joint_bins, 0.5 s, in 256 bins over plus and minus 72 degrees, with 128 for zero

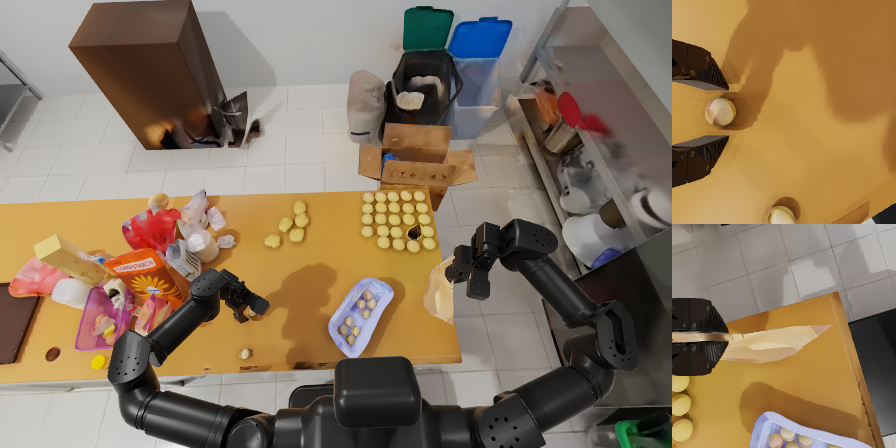R joints -93 -73 84 -102 -9 -42 102, 393 -312 240, 0 0 -100, 27 96 0, 9. L joints 83 104 62 -104 -7 -4 -67, 373 377 23, -1 0 -100, -83 56 1, 52. Camera 53 54 1228, 49 0 -87, -4 -100 -2

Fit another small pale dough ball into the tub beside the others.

128 128 128 128 128 128 128 0 128 128 128 128 127 128 129 48
